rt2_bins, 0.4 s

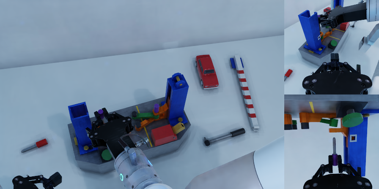R 518 129 159, 89 33 -32, -35 94 0, 10. L 395 224 157, 59 -76 -27, -79 -62 1, 0. Camera 193 86 731, 54 -7 -84, -13 -99 0

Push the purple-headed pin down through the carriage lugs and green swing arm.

0 127 126 121 126 131 128 255 128 128 128 128 128 128 255
